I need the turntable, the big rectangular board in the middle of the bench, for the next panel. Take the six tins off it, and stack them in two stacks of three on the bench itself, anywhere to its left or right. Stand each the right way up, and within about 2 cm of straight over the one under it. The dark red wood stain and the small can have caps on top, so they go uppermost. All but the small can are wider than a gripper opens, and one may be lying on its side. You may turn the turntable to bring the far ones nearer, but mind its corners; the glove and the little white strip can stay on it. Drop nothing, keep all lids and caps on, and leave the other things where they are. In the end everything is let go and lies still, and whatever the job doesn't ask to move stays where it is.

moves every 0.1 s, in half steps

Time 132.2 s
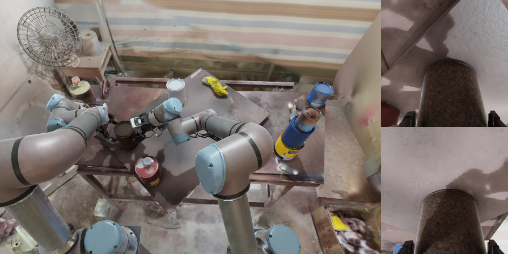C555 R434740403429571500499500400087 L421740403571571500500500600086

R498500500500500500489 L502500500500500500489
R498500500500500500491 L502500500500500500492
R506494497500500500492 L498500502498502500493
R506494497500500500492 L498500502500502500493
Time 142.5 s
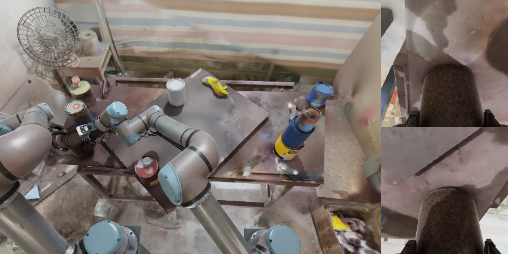C555 R376746393430571491513500401082 L361747392569571509487500599078

R498506496
R498506496
R498504496
R498504496
R498504496
R498504496
R498504496
R510502497500500502514 L490500499500500498514
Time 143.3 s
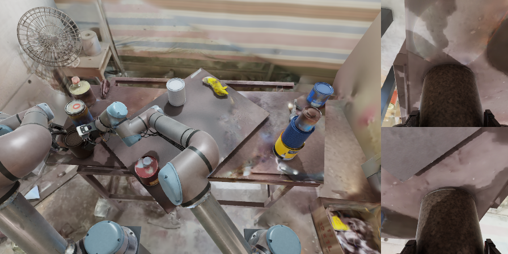C555 R376746393430571491513500401082 L361747392569571509487500599078

R520500498500500502506 L478498498500500498509
R520500498500500500506 L478498498500500498509
R536452501500500500507 L462452497500500500511
R549410504500500500510 L451408496500500500507
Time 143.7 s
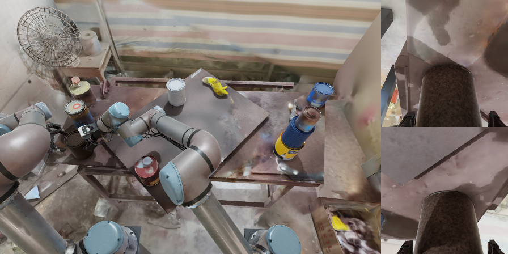C555 R378745392430571491513500401088 L359746391570571509487501599087

R572376518 L464372507
R589356527500502502500 L484348519
R606358547500504504500 L526348542
R588392543 L533386539
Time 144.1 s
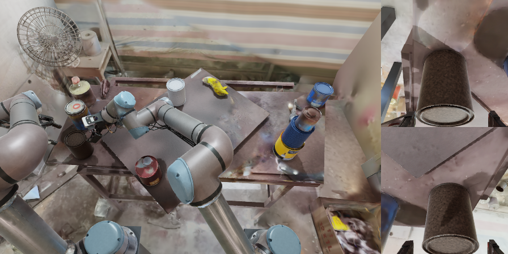C555 R388729396429570491512500401087 L356730393570571509487501599087

R597402554500506504500 L565394555
R606406565500508504500 L586400567
R619402576500508504500 L607396579
R630394585500510504500 L622390588
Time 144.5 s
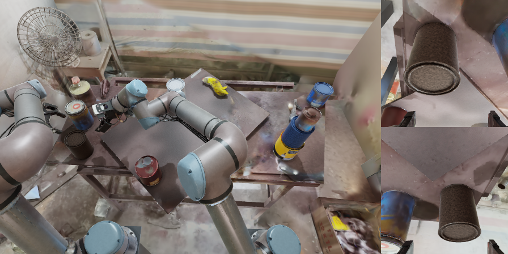C555 R400718403428569493509500400087 L366718401570571509487501599087

R602418566500508504500 L598412568
R606416569498508504500 L602410570
R610414571498508504500 L605408573502498500500
R621406580499508506500 L615398582
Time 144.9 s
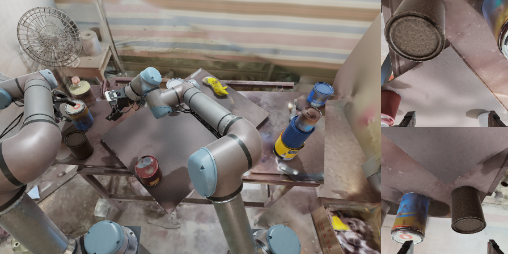C555 R413707412426568496506500400087 L378708410570571509487501599087

R598424564500508504500 L592418566
R604420567500508504500 L598412570
R608416571500508504500 L605408573
R621406578500508504500 L617400582
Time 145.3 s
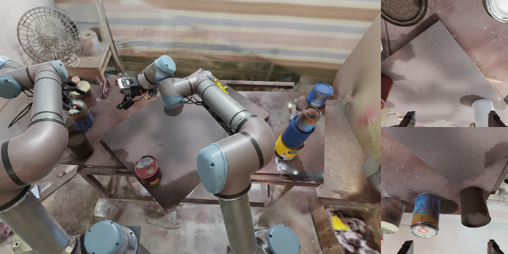C555 R426697420425566498502500400087 L391698419570571509486501599087

R598424564500508504500 L594418566
R602416568500508504500 L600414570
R608412571501508506500 L605408573
R619402580501508506500 L615400580500498500500
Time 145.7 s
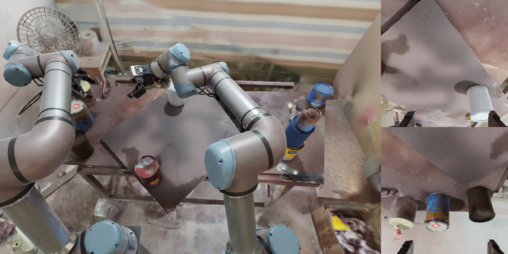C555 R439687429424565501499500400087 L403688428570571509486501599087

R598422564500508504500 L594418564
R579440551500506504500 L575436552
R560458539 L558458539
R547470532 L545470534
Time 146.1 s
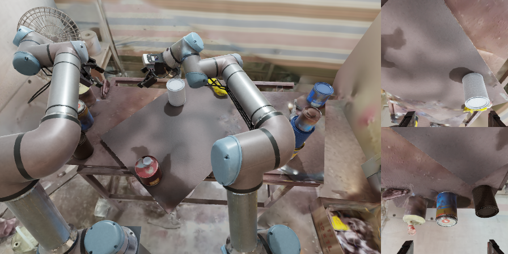C555 R449679436423564503496500400087 L413679435570571510485501599087

R543476528500504502500 L541476531
R540478527 L539480529
R540480527 L539482529
R540480527 L539482529
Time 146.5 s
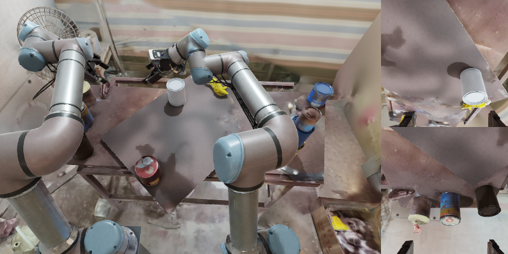C555 R454676439423563504495500400087 L418677438570571510485501599087

R540480527502502502500 L539482529
R538490527 L537490529
R538500527502504502500 L536500527
R538508527 L536508527
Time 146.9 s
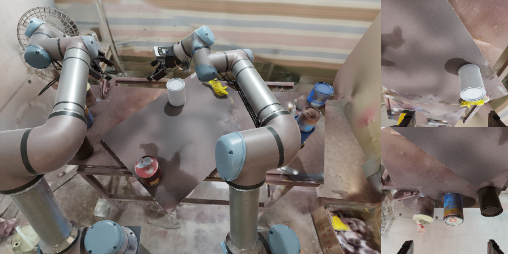C555 R459675442422563505494500400087 L422675441570571510485501599087

R538516527 L536514527
R538520527500504502500 L536518527
R538522525 L536522525
R538522525 L536524525
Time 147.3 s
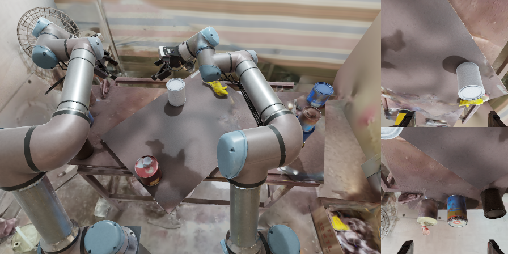C555 R464677445422562506493501400087 L427677444570571510485501599087

R538524527 L536524525
R530520522 L528518520
R528524522500502502500 L528520520
R528526520 L528522520
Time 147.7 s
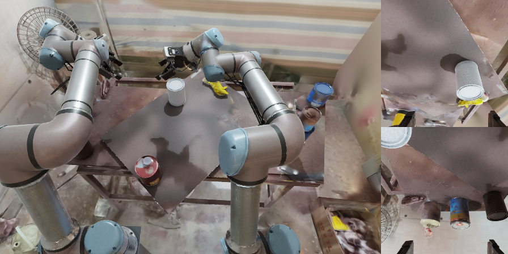C555 R467679447422562507492501400087 L430679447570571510485501599087

R530528522 L530524522
R532530523498504502500 L530526524
R534532525 L532528523500498500500
R534532525 L532528523
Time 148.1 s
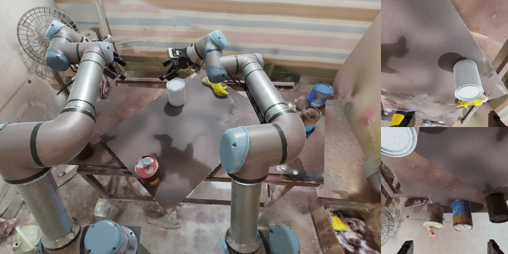C555 R471682450421561507491500400087 L434683450570571510485501599087

R536532525 L532530523
R536532525500502502500 L532530523
R528526520 L526524520
R528528520 L526524520
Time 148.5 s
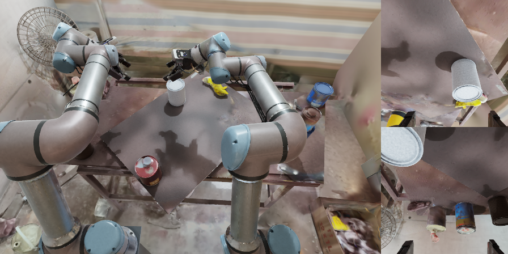C555 R475685452421561508490500400087 L438685452570571511484501599087

R528528520500502502500 L528524520
R532530521 L530526522
R534530523500504502500 L532528521
R534532525 L532528523
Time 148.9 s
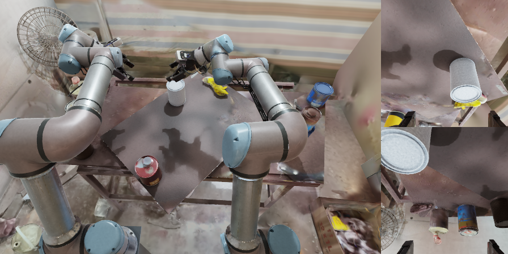C555 R478687454421560509489500401087 L441688454570571511484501599087

R534532525 L532528523
R534532525 L532530523
R534532525500502500500 L532530523
R528528520 L526524520
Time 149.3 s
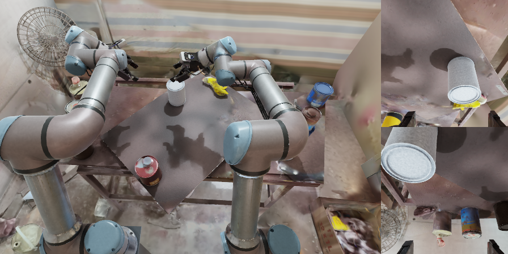C555 R483691458421560510488501401087 L445692458570571511484501599087

R530528520500502502500 L526524520
R530528520 L528524520
R532530521498504502500 L530526522
R534530523 L532526523
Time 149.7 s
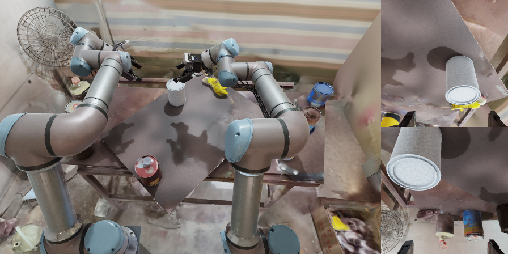C555 R486694460420559511487501401087 L449695460570571511484501599087

R534532525 L532528523
R534532525 L532528523
R534532525500502502500 L532528525
R534532525 L532528525
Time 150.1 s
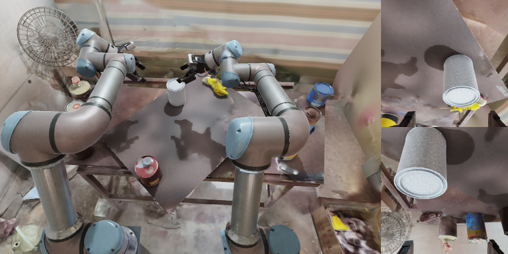C555 R490697463420559511486500401087 L453698463570571511484501599087

R528526520 L526522520
R530526520500502502500 L526522520
R530528520 L526522522
R532530521500504500500 L528522522
